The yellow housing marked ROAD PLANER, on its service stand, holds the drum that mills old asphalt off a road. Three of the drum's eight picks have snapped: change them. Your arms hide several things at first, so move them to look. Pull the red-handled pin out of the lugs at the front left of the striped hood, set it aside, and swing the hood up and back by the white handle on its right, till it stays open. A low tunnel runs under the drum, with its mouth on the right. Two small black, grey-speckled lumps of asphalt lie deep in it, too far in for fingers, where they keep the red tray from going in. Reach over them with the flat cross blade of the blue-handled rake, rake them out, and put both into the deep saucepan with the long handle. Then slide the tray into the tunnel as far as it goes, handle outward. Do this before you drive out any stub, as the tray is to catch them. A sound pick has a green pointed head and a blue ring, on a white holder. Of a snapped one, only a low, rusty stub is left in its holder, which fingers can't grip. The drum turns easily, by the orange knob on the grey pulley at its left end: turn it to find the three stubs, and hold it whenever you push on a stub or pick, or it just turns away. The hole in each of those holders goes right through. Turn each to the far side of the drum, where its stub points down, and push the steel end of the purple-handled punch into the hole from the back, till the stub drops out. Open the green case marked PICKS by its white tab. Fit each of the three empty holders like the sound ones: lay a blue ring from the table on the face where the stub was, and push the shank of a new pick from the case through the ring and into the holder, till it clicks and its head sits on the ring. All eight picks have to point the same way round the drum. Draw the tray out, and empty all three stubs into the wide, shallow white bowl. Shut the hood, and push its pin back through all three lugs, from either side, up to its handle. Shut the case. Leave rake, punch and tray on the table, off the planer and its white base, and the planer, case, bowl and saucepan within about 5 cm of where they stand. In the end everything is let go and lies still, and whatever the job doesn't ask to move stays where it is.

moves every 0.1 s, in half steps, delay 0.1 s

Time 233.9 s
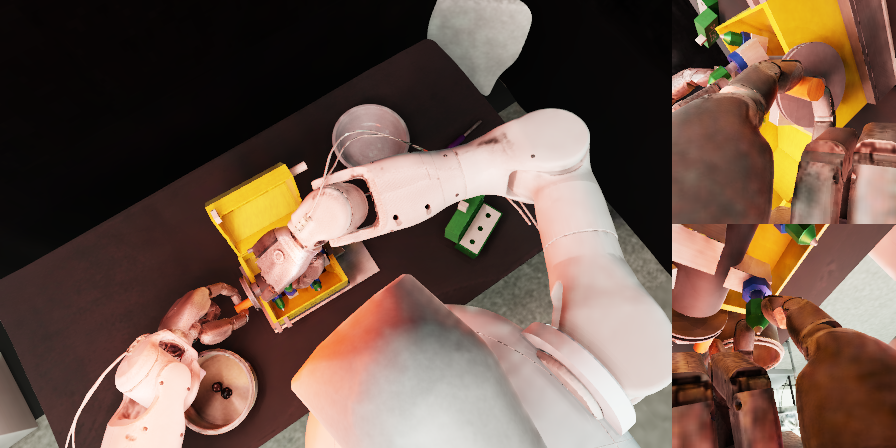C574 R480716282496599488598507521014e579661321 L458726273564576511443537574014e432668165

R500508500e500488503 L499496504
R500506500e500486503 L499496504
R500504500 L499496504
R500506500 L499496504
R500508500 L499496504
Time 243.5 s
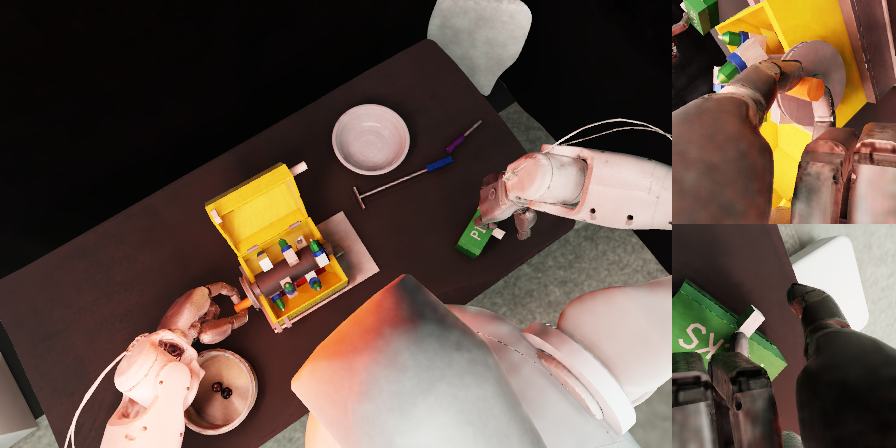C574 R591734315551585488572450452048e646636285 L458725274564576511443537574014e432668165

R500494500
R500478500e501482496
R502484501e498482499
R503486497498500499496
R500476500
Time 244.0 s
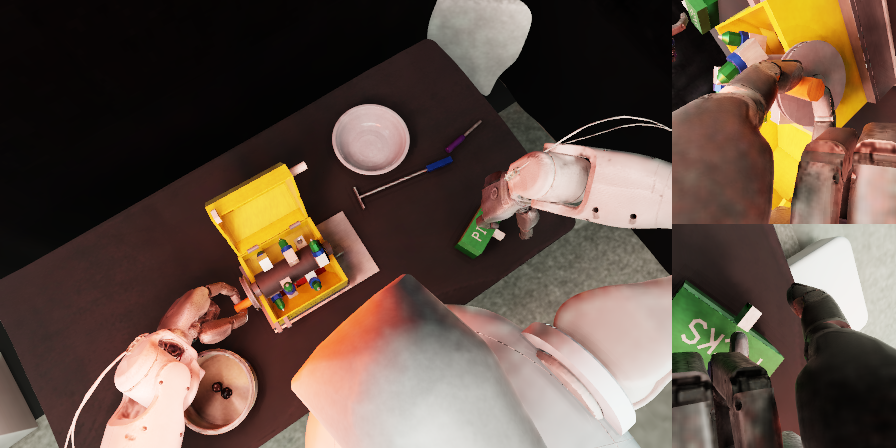C574 R591731314551585488572450452047e646634284 L458725274564576511443537574014e432668165

R502484501
R500484500500500500487
R500474500500500500487
R502482501e498480496
R500496500e495482503
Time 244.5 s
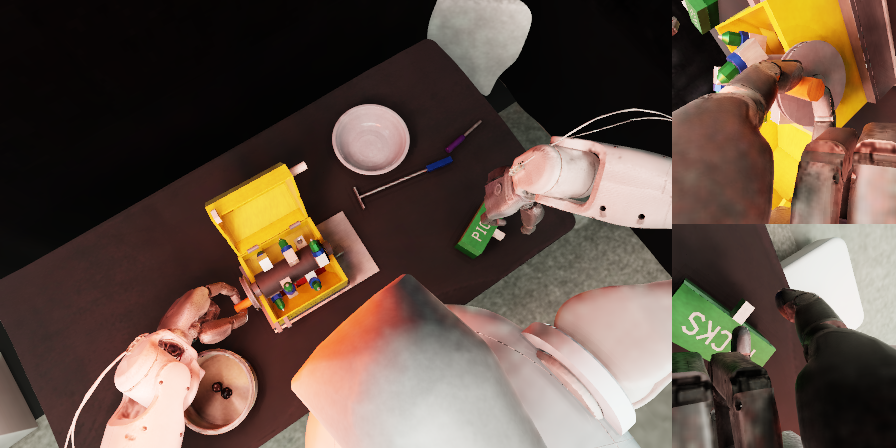C574 R591726315551585488572450452032e646632282 L458725274564576511443537574014e432668165

hold
hold
hold
R496500502500502503500e500500500
R484502507500504506500e498504506
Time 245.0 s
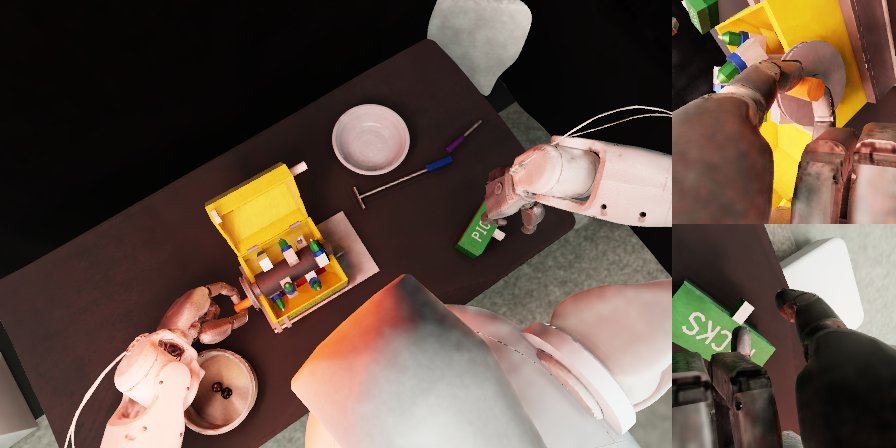C574 R591726315550585487572450452032e646631283 L458725274564576511443537574014e432668165

R467502514499506510500e496512515
R449502517497510516500e492518522
R434502523499514520500e488522529
R422500528498518524500e485524534
R409496531494520526500e481528539
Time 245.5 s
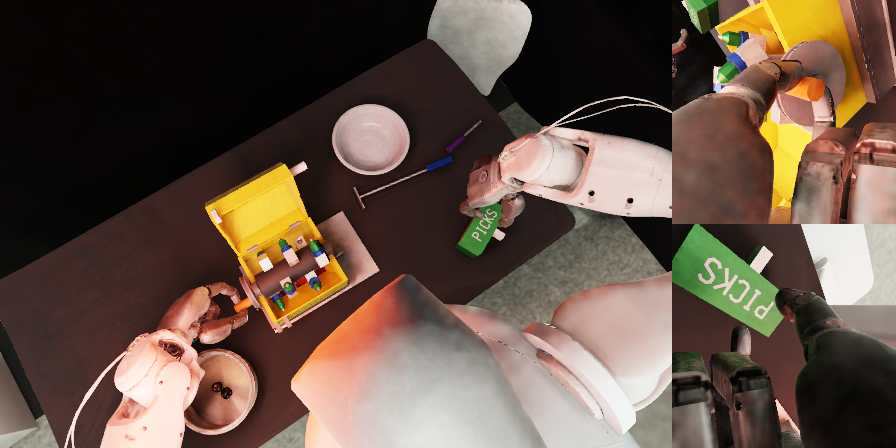C574 R576726320534592480573461444032e643636289 L458725274564576511443537574014e432668165

R399490536494522526500e474532543
R391484536492526528500e470532545
R387480535490528528500e466532544
R385476537488528529500e461530546
R384470536485530527500e457530545
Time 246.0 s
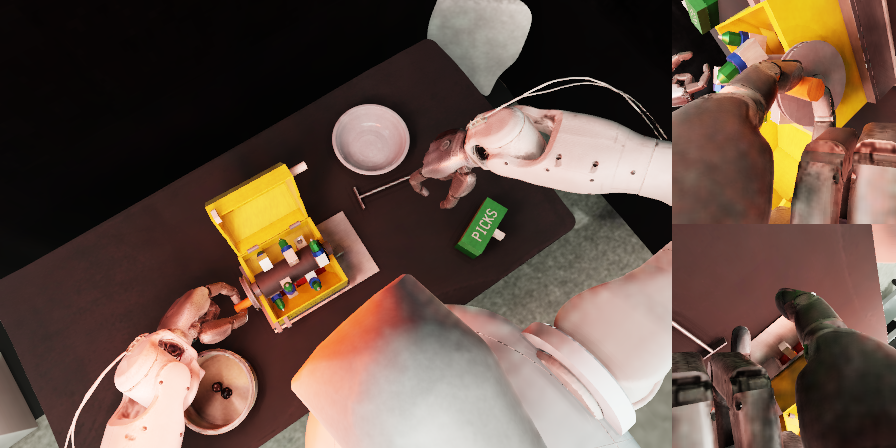C574 R546722330501594467565474429032e634644301 L458725274564576511443537574014e432668165

R384466533482530524500e451528545
R387464528481530523500e448526543
R391462524478528520500e447524539
R398462519476526516500e445520537
R405462514476524513500e446516533
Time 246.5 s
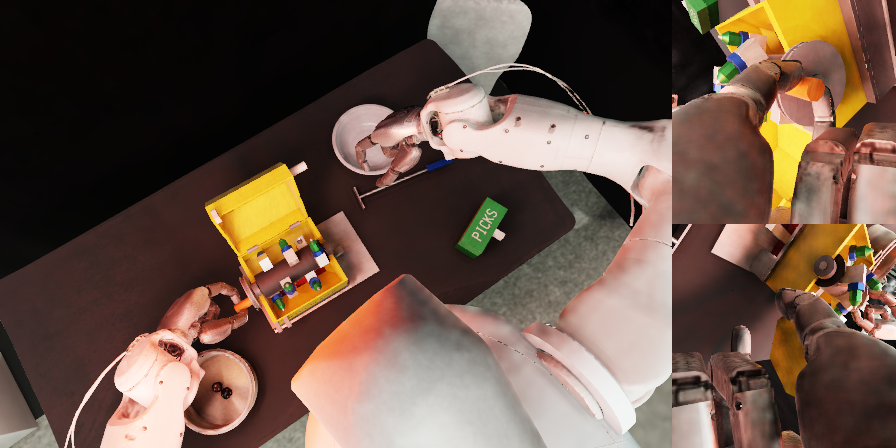C574 R516712337471583453548470418032e621651312 L458725274564576511443537574014e432668165

R411462509476522513500e448514527
R421466504475518511500e452512523
R435470500478514508500e455510520
R444474498481512505500e463506516
R456478497485510503500e468504513
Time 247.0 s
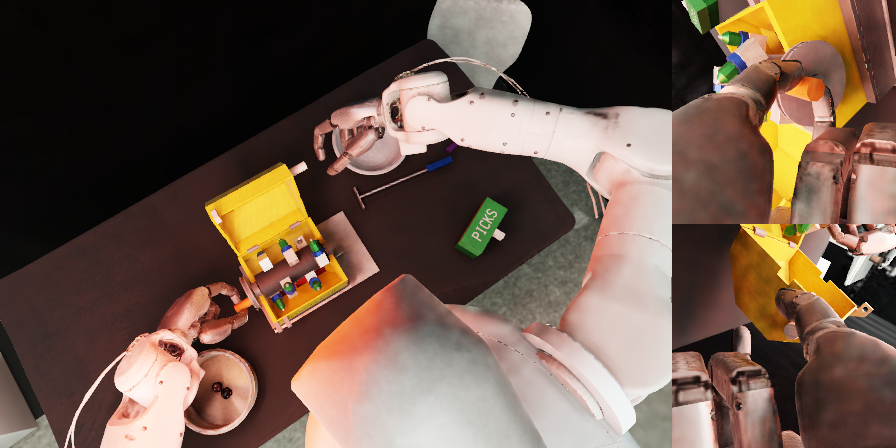C574 R496703338456568442537455419032e609654318 L458725274564576511443537574014e432668165

R469484497490506502500e478504508
R483492499493504502500e486502504
R493496499e496500502
hold
hold
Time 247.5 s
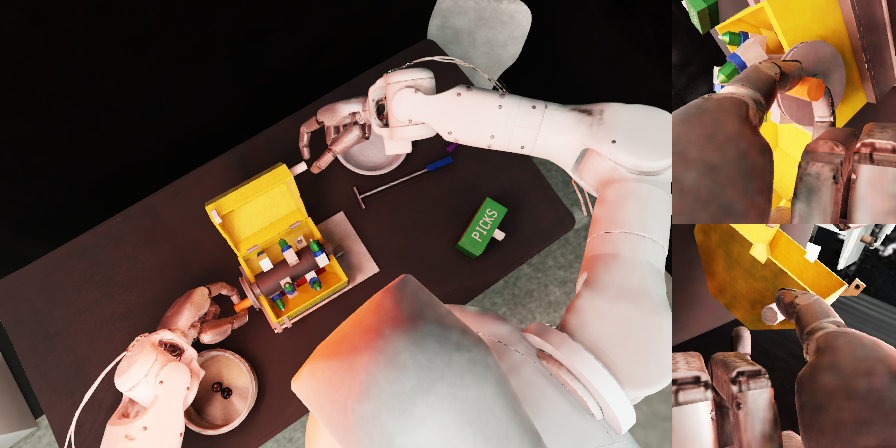C574 R492701338453564439535451420032e605654319 L458725274564576511443537574014e432668165

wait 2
L500500500500500500519
L500500500500500500519
L500500500500500500514
L496502499
hold
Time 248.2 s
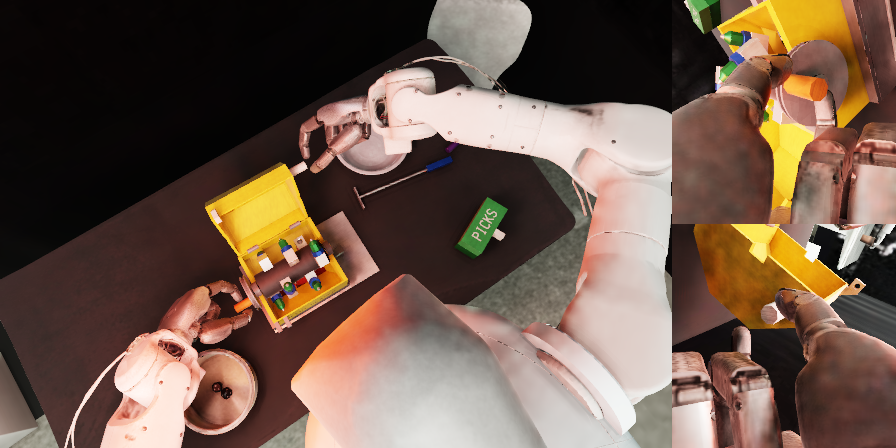C574 R492701338453564440535451420032e605654319 L458725274564576511443537574028e432668165

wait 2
L495500496
L491498495
L491498495
L493498496
L493498496
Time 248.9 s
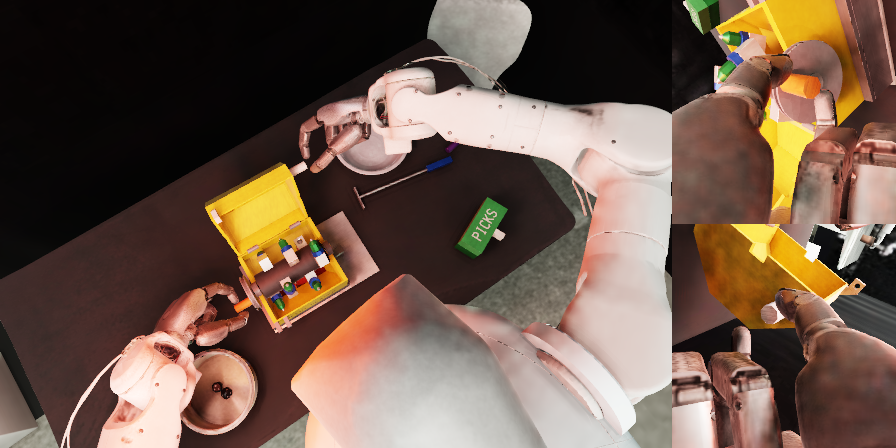C574 R492701338453564440535451420032e605654319 L456725273564576511443537574029e432667164

L493498496
L495500496
L497500497
L494498498
L493498496
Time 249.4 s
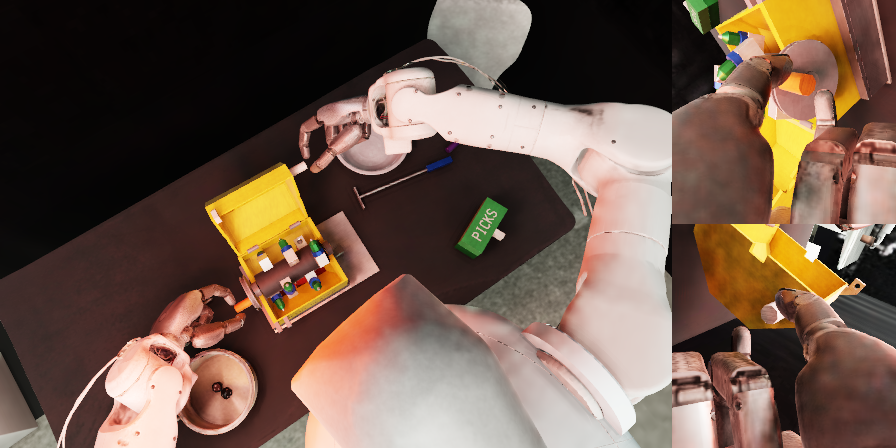C574 R492701338453564440535451420032e605654319 L455725272564576511443537574029e432666163

L494498495
L495498496
L494498498
L493498496
L494498495
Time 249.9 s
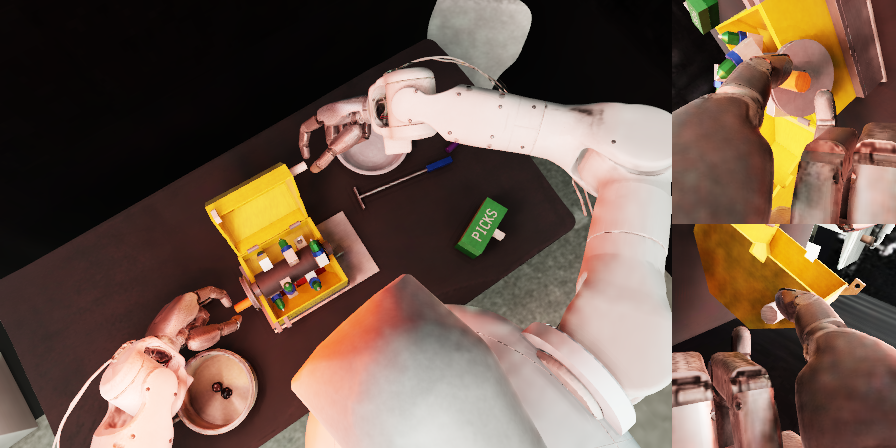C574 R492701338453564440535451420032e605654319 L453724271564576511443537574029e432666162

hold
hold
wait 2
L485510508503496503500e500504503
L449538523512490510500e501516511
L413572532521486518500e503528518
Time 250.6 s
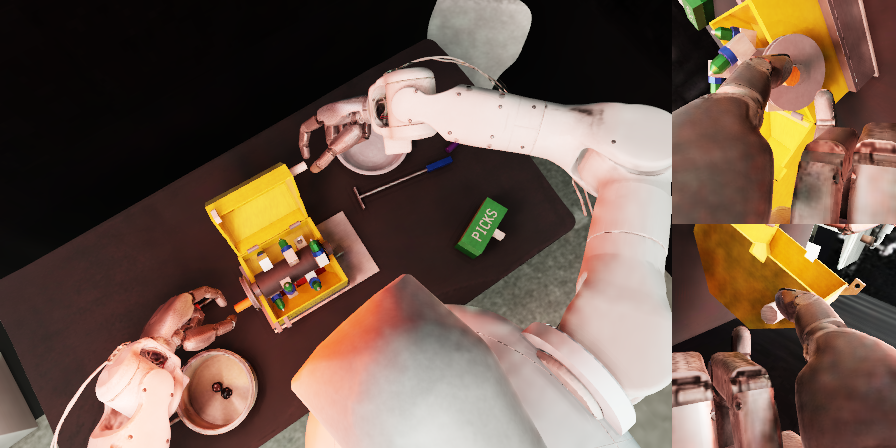C574 R492701338453564440535451420032e605654319 L447727273560578517439531573029e433667163

L397594523523486525500e505536522
L405598507520492530500e508538522
L431586495515500526500e509534518
L462556492509502518500e505522512
L488522495502500507500e502508504
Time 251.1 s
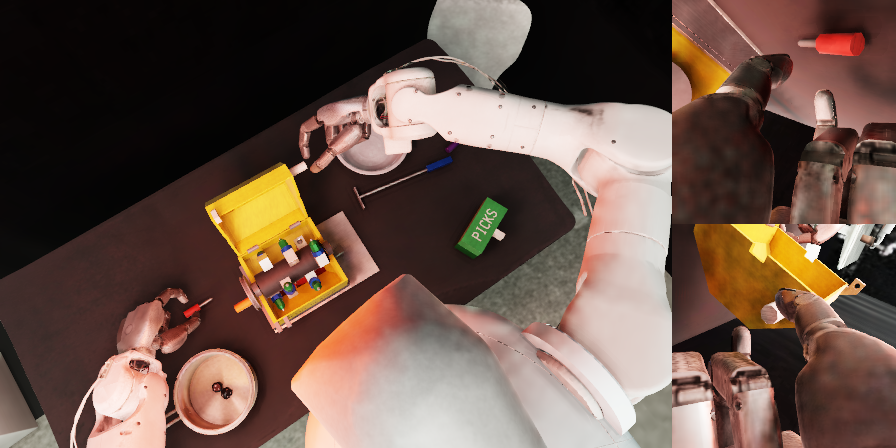C574 R492701338453564440535451420032e605654319 L425749275540585534431503572029e434675167

L498504499
hold
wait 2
L500510500
L500520497
L501514498
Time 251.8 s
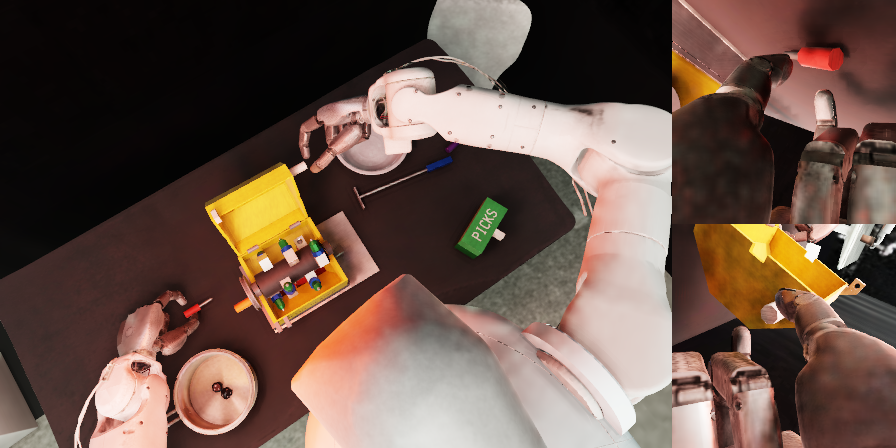C574 R492701338453564440535451420032e605654319 L425752274540585534431503572029e434676168

L500512500
L500514500
L501510498
L500508500
L500510500
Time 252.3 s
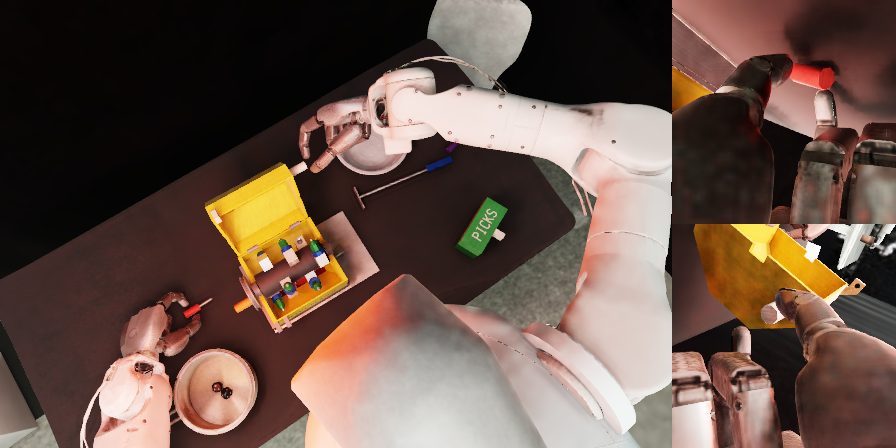C574 R492701338453564440535451420032e605654319 L425755274540585534431503572029e435677169

L500508500
L500506500
L500502500500500500470
L500500500500500500470
L500500500500500500490
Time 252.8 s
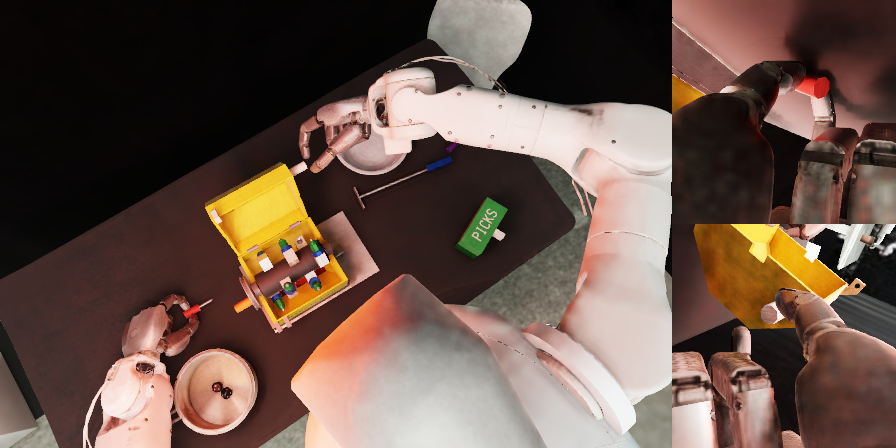C574 R492701338453564440535451420032e605654319 L425756274540585534431504572012e435678169

L500500500500500500490
L500500500500500500490
L500488500
L500476500
L497484500
L500484500
L500476500
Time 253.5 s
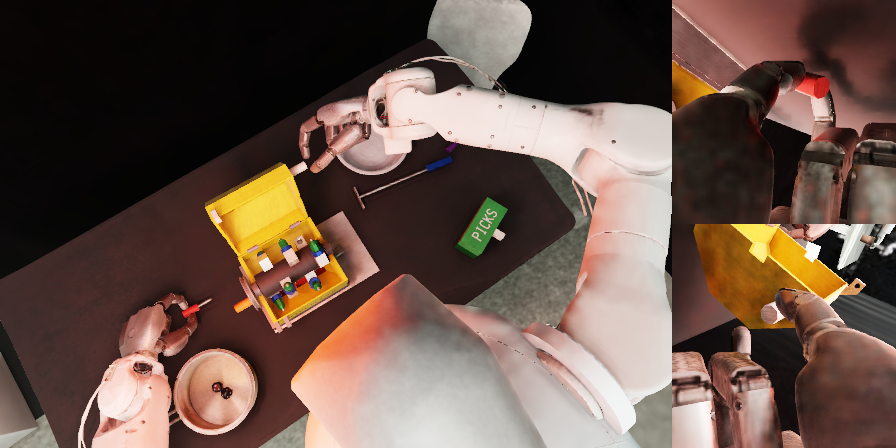C574 R492701338453564440535451420032e605654319 L426752274540585534431504572012e434676168

L497484500
L497496500
hold
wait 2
R490500494
R479500488
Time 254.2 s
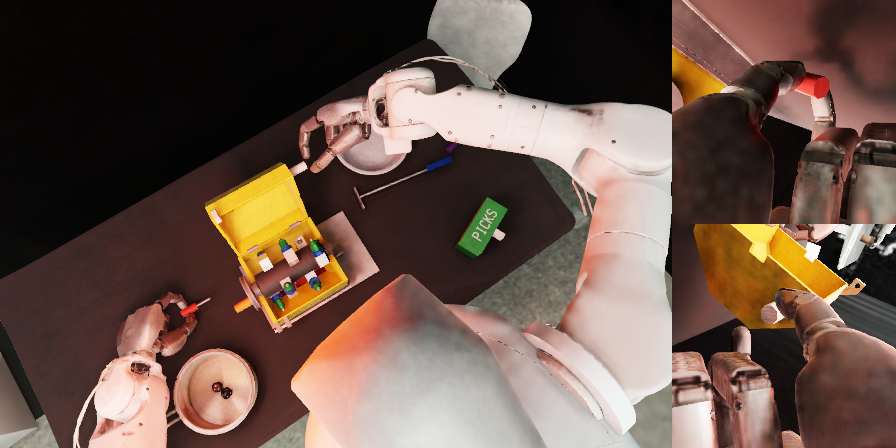C574 R491701337453564440535451420032e605654319 L425750274540585534431504572012e434675167

R485500490
R485500490
R479500488
R482498490
R493500496500500500467e492486504
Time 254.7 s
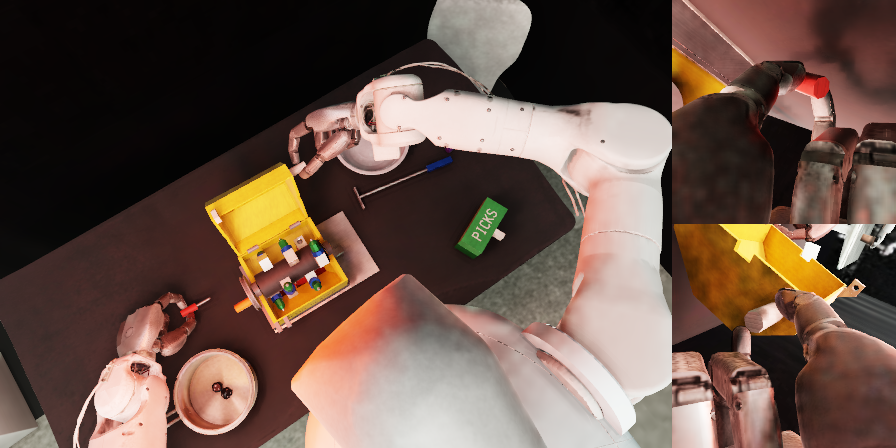C574 R486701335453564439535451420032e602655320 L425750274540585534431504572012e434675167

R498500499500500500467e497486503
R500498500500500500488
R500498500500500500488
R500498500500500500488
R506494492
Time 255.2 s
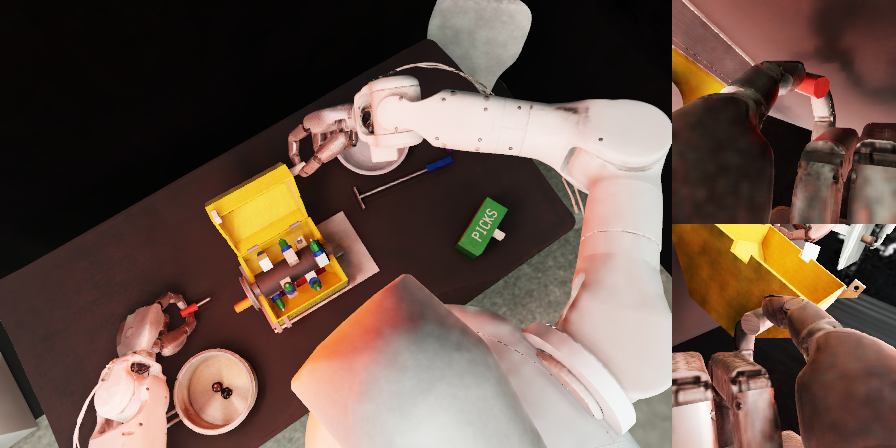C574 R486701334453564439535450420014e602653320 L425750274540585534431504572012e434675167

R511490483
R513490482
R512490479
R512492479
R514492480e517480496
